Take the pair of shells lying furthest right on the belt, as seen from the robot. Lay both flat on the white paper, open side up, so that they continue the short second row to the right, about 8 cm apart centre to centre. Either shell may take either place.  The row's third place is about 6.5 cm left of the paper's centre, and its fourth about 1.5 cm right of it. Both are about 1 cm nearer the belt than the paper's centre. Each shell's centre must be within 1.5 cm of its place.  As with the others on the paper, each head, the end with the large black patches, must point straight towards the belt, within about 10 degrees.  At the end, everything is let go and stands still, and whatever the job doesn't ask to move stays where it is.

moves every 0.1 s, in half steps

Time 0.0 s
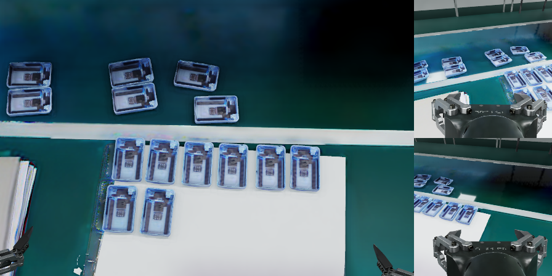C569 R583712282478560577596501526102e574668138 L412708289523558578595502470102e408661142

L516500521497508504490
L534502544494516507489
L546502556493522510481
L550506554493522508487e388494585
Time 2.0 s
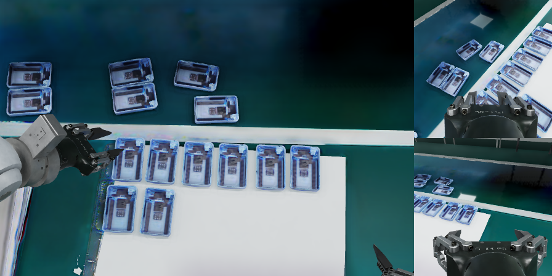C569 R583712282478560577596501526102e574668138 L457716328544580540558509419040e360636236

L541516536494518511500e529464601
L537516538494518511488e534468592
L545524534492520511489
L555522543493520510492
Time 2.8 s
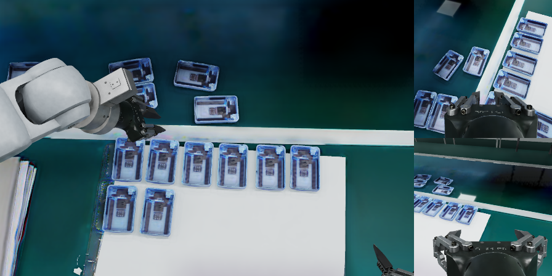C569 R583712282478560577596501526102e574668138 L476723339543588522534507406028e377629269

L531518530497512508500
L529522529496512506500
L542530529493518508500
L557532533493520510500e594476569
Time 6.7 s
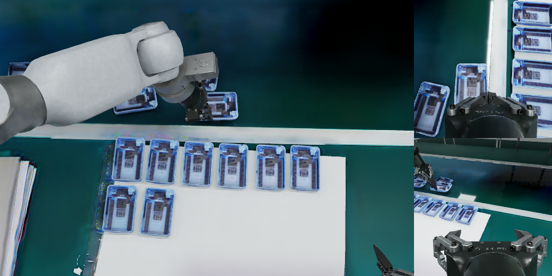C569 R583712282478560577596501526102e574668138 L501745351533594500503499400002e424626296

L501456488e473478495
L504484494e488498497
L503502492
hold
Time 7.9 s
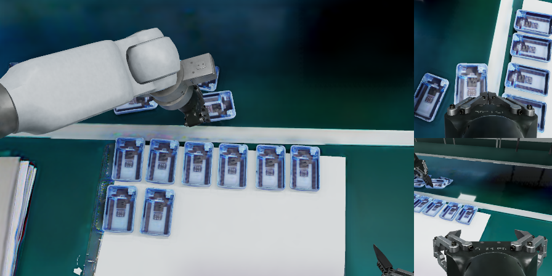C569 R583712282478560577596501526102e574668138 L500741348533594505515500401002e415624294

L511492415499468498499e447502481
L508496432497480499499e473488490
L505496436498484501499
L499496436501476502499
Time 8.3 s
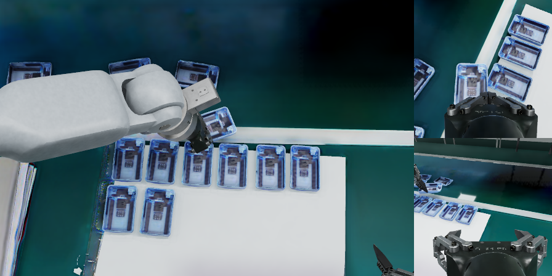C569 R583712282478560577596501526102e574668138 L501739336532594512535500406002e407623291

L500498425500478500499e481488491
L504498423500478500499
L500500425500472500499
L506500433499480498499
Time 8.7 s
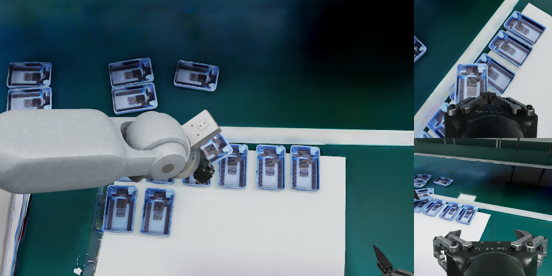C569 R583712282478560577596501526102e574668138 L500739320528594518554500416002e403624289

L506500438499476498499e504492503
L503500441500466500499e512490507
L501504436499466503499
L503506439500464500499
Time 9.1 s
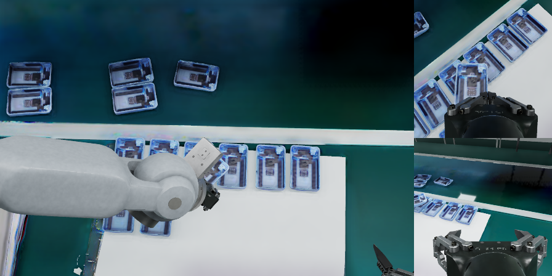C569 R583712282478560577596501526102e574668138 L500739309523594525573500432002e404626289

L504504452499464498499
L505506454499464498499
L504504467500462500499
L504506465498464501499
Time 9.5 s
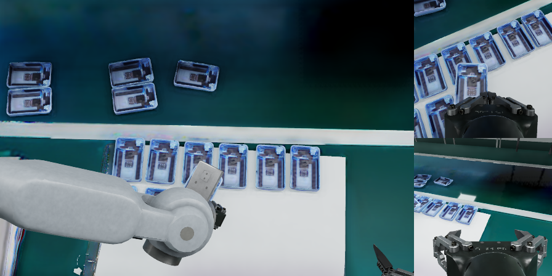C569 R583712282478560577596501526102e574668138 L500740302516594530588500452002e406632290

L504504476500464500499
L503506474499462498499e522544501
L504506476499464498499e524540500
L501508479500470500499
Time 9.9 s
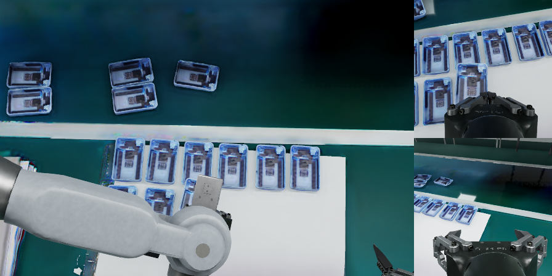C569 R583712282478560577596501526102e574668138 L500741298508594533598499480002e411640290

L502506486500476500499
L501508488498484501499
L502508490500488500499e525490511
L500508491500488500499e526482514
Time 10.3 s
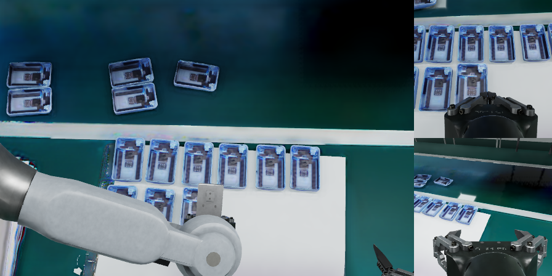C569 R583712282478560577596501526102e574668138 L500743295504594533600499491002e415641291

L499506494501492502499
L498504496
L499504498
L497504499
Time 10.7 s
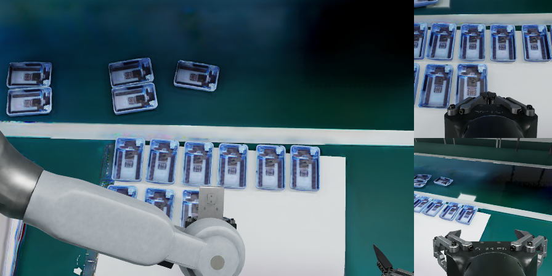C569 R583712282478560577596501526102e574668138 L500743294502594534600500494002e417640292

hold
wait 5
L497512508
L493526519
L493532514
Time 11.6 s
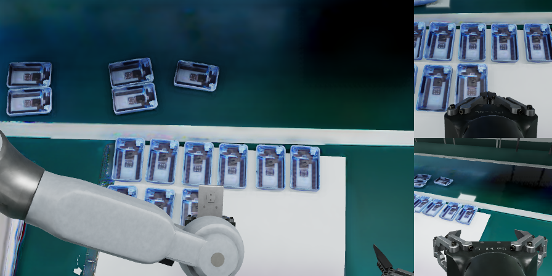C569 R583712282478560577596501526102e574668138 L500746296502594534600500494002e417641292

L493532510
L496524502e509494505
L500516500e511488506
L502504504502500499524
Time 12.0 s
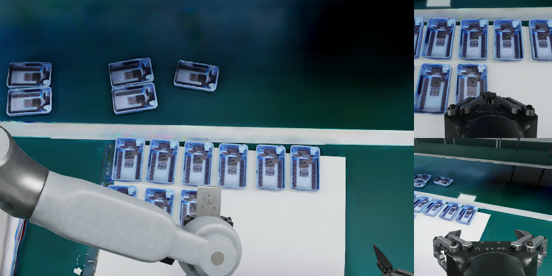C569 R583712282478560577596501526102e574668138 L499751297502594534600500494004e419641292

L501502502500500500524
L501500502499500498520
L501500502499500498505
hold
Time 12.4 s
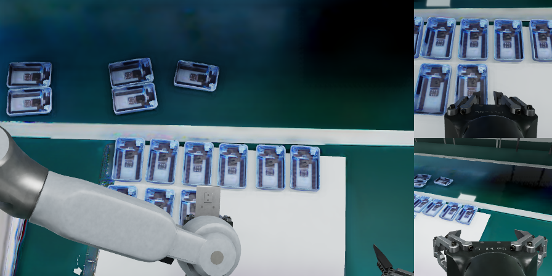C569 R583712282478560577596501526102e574668138 L499751297502594534600499494025e418641292

hold
hold
L499476507
L497456517
L493448543503516501500
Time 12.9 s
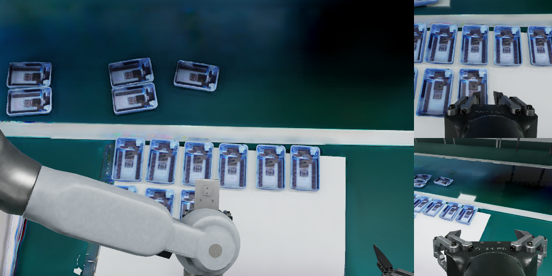C569 R583712282478560577596501526102e574668138 L499746299503594533600499492025e416637292

L489454556503530501500
L483464568503532501500
L481474568501530502500
L481482564501522502500
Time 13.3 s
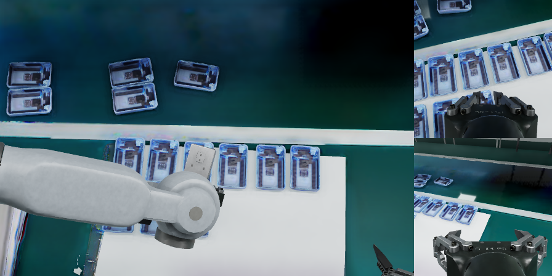C569 R583712282478560577596501526102e574668138 L497739311510594532595500470025e408628291

L481486568503520501500
L482490570503526501500e469488486
L478492567503522501500e472494487
L481494568501520502500
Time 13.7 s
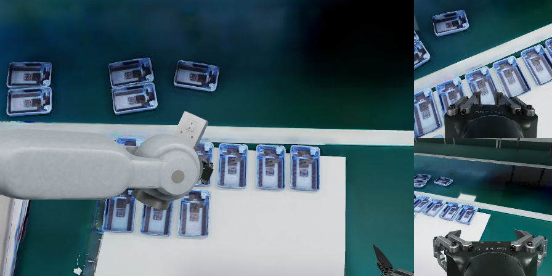C569 R583712282478560577596501526102e574668138 L494737324516594531588501453025e403624289

L483494572501524502500
L479496574503522501500
L476500571503522501500
L478502572501524502500
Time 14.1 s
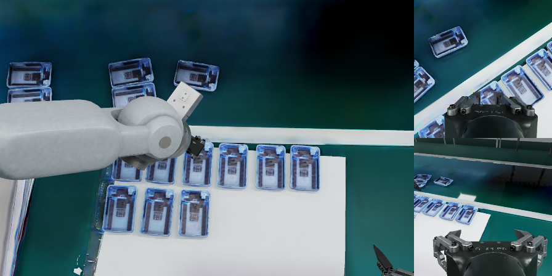C569 R583712282478560577596501526102e574668138 L492736337522594528578501437025e403620289

L477500570501520502500e520464510
L481502573504522503500e531460514
L481502577504530503500
L479504558502520504500
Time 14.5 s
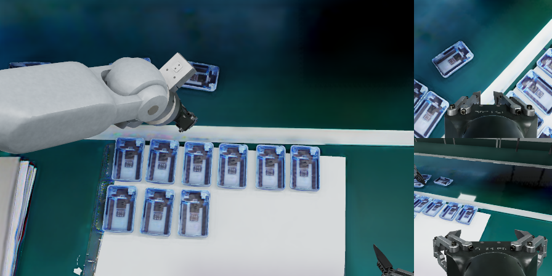C569 R583712282478560577596501526102e574668138 L489736350526593524565502424025e408615291

L479504558502520504500
L490506555501532502500e552470518
L483504563503536501500e559468519
L479502563506536504500
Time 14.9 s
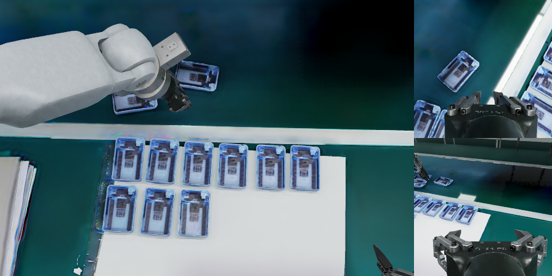C569 R583712282478560577596501526102e574668138 L488737359531593518545503411025e416611294

L480506551504534503500
L489506543503536501500
L489506538504536503500
L489504534504536503500
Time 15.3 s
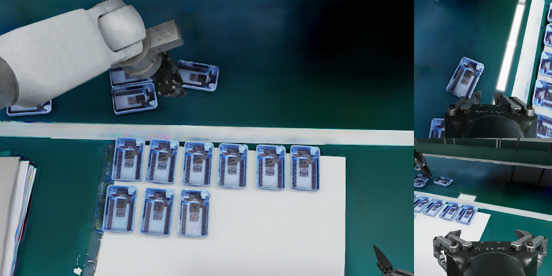C569 R583712282478560577596501526102e574668138 L486738366534594511519504402025e424613296

L494504529503536501500
L491506528504536503500
L490506527504532503500e524542504
L494504525503528501500e519544502
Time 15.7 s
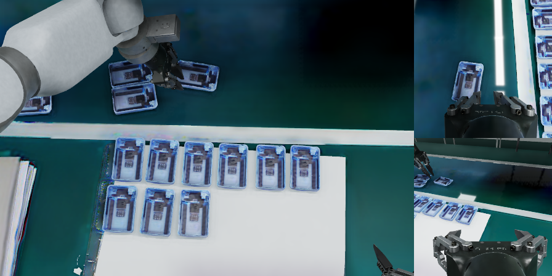C569 R583712282478560577596501526102e574668138 L485740370534594503494505400025e430619297

L499502521502522499500
L500500520503514501500
L500502518503508501500
L496506515500508500500
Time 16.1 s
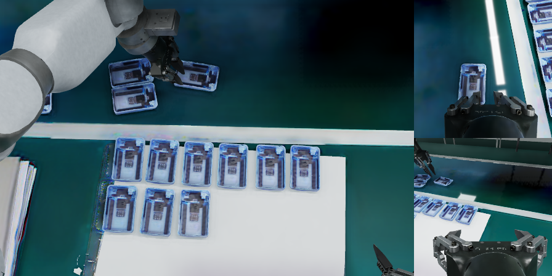C569 R583712282478560577596501526102e574668138 L485740373535594500484506402025e434624298

L496506511500506500500
L496502511
L498500505
hold
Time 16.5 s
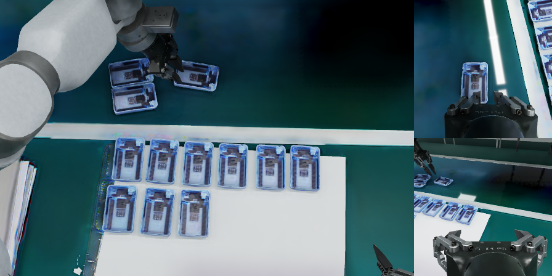C569 R583712282478560577596501526102e574668138 L485740374535594500483506402025e435627298

hold
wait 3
L506520499
L514538498
L515546495
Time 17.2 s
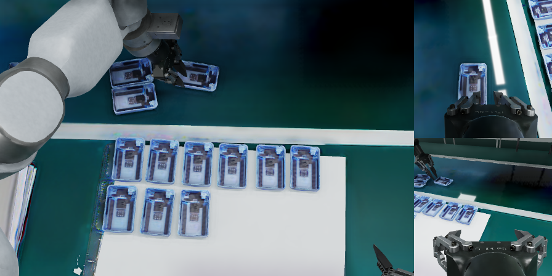C569 R583712282478560577596501526102e574668138 L487745373534594499482506402025e438631297

L512538501
L509528505
L509524505
L507516506
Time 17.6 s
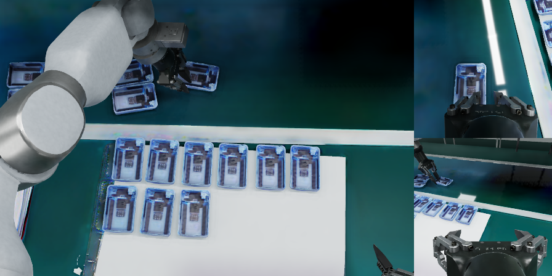C569 R583712282478560577596501526102e574668138 L489752373534594499482506402025e443638296

L504512505
L504504505502500499475
L504500503500500500475
L503498501500500500484e495508498
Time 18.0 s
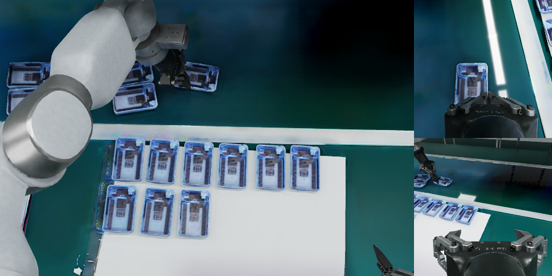C569 R583712282478560577596501526102e574668138 L489753374533594499481506402002e444640296

Le490506498
hold
hold
L500478500
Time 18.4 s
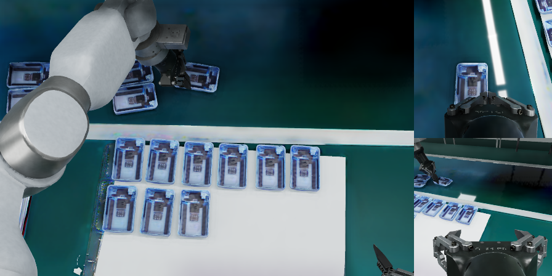C569 R583712282478560577596501526102e574668138 L489753373534594499481506402002e443641296

L501454497497498499499
L510438473491500500499
L521440446486500502499
L522464457489502501499
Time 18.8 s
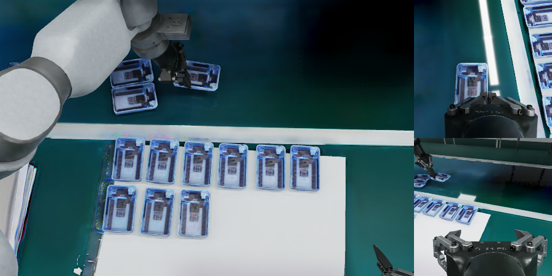C569 R583712282478560577596501526102e574668138 L490742368533594494483500401002e437630298

L515486480
L502500495
hold
hold
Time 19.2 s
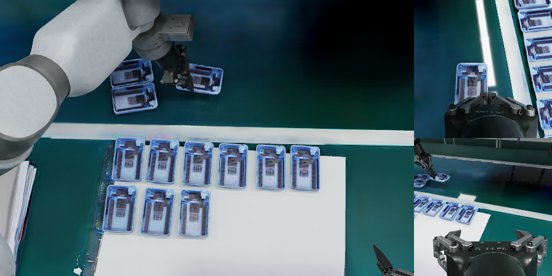C569 R583712282478560577596501526102e574668138 L491742367533594493482499402002e437628298

hold
hold
hold
hold
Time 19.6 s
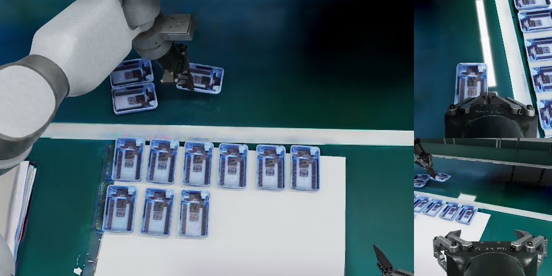C569 R583712282478560577596501526102e574668138 L491741367533594493482499402002e435627298

hold
L510498478500484500499
L519494456500466500499
L530490427499466498499
L541494413497474499499
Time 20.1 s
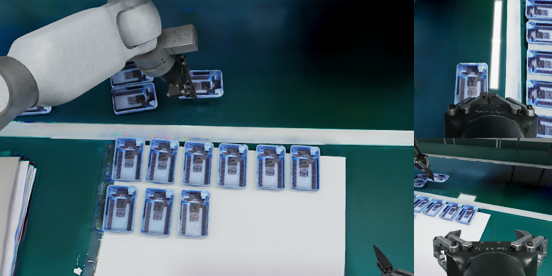C569 R583712282478560577596501526102e574668138 L493740362534594502503501400002e426621297

L535496424497480499499e448490489
L533494429497480499499e455498488
L531494428499476498499
L534496420499478498499
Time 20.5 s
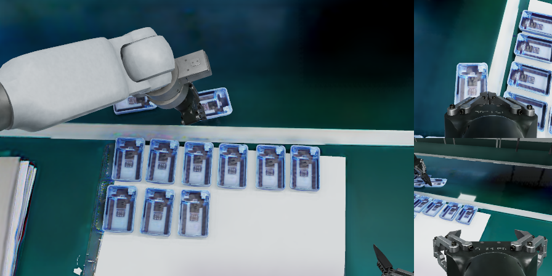C569 R583712282478560577596501526102e574668138 L498740349533594507521500402002e416619294

L535496420497478499499
L534498420498476501499e487498495
L534498422500476500499e492496497
L528498423501478502499
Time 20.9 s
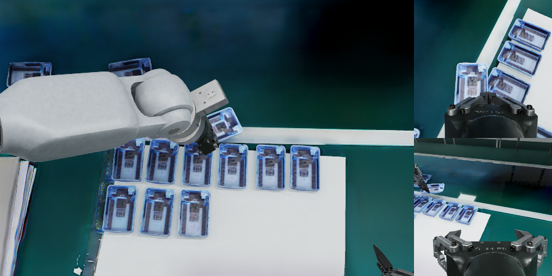C569 R583712282478560577596501526102e574668138 L505739333531594514541500409002e411621293

L529500420498478501499
L530500422497478499499
L531502424499472498499e516502506
L530502427500468500499e530494512
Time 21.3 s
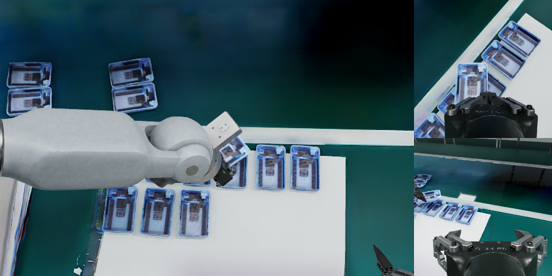C569 R583712282478560577596501526102e574668138 L509739321529594519557499418002e410624292

L522500443501480502499
L518502450500478500499
L520504449500466500499e533518509
L526504442498464501499e540528510
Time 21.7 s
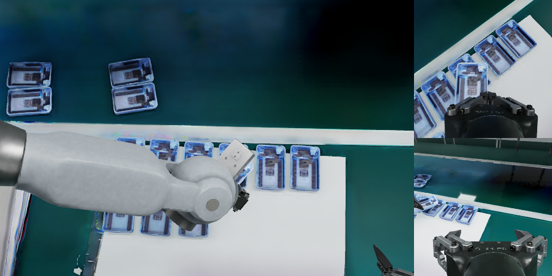C569 R583712282478560577596501526102e574668138 L514740309522594525576500435002e417627294

L519504451500464500499
L515506462500462500499
L516506464500462500499
L516504473500462500499e530552497
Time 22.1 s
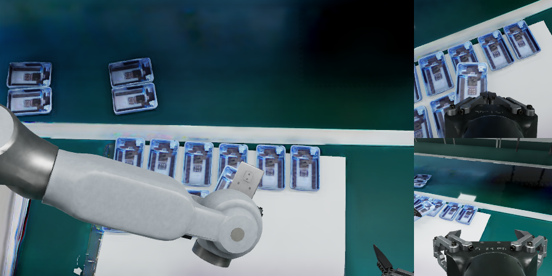C569 R583712282478560577596501526102e574668138 L516741302514594531591500459002e424635295

L511504475499462498499e529552495
L508504485499478498499
L506504489500480500499
L504504489501474502499
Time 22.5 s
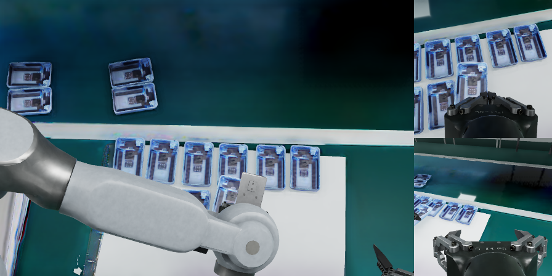C569 R583712282478560577596501526102e574668138 L517741299509594533597499475002e427641294

L508504485498476501499
L506502493500488500499
L503504496500492500499e518488505
L503506492500492500499e521486508
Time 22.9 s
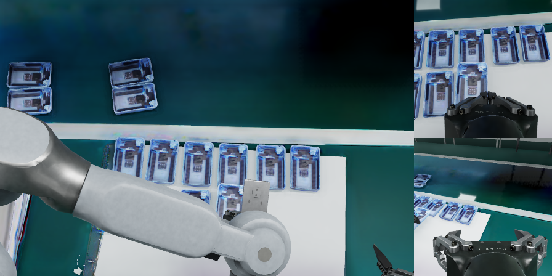C569 R583712282478560577596501526102e574668138 L518742296505594533599499487002e432643295

L504504494501492502499
L503506492501492502499
L502504495
hold
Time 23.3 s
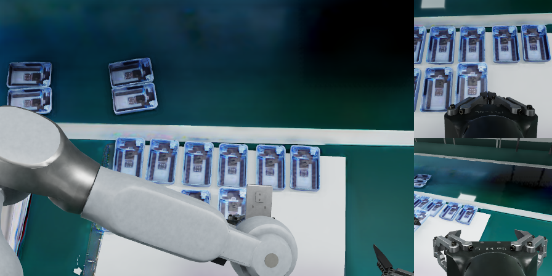C569 R583712282478560577596501526102e574668138 L519743295504594534600499491002e435643295

hold
hold
L498516501
L500532500
L499536498
